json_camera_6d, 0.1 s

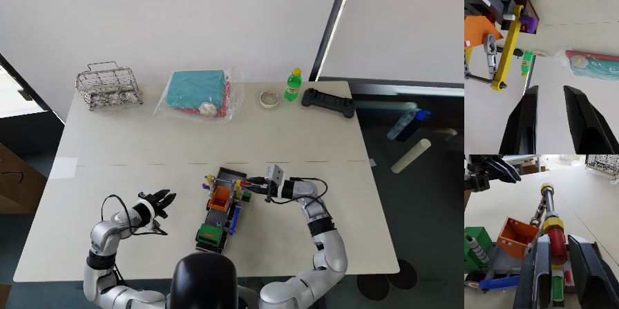R 50 87 882, -94 -11 32, 27 -82 51, 16. L -188 119 891, 54 -37 76, -84 -34 43, 23. Camera 995, 1 -48 -88
{"right": {"position": [0.050, 0.087, 0.882], "rotation": [-0.200, -0.568, -0.798, 0.270, -0.815, 0.512], "gripper": 0.016}, "left": {"position": [-0.188, 0.119, 0.891], "rotation": [-0.097, 0.867, 0.489, -0.839, -0.336, 0.428], "gripper": 0.023}}

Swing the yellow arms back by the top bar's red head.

{"right": {"position": [0.056, 0.077, 0.895], "rotation": [-0.215, -0.583, -0.784, 0.283, -0.805, 0.521], "gripper": 0.016}, "left": {"position": [-0.188, 0.119, 0.891], "rotation": [-0.097, 0.867, 0.488, -0.839, -0.336, 0.429], "gripper": 0.024}}
